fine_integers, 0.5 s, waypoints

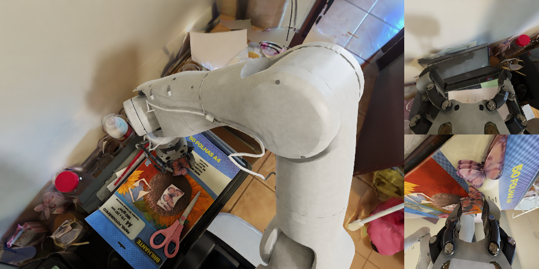R 307 -242 229, -28 12 -95, -40 -92 0, 46. L 453 342 314, 78 -21 -59, -27 -96 -1, 120. Camera 170 -177 946, 19 -23 -95, -77 -64 0
30660,-24208,22931,-29852,6195,4574,4601,45342,34191,31419,26801,-3793,13605,12020

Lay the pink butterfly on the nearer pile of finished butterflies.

30666,-24185,22173,-29809,6179,4713,6101,45342,34191,31419,26801,-3793,13605,12020
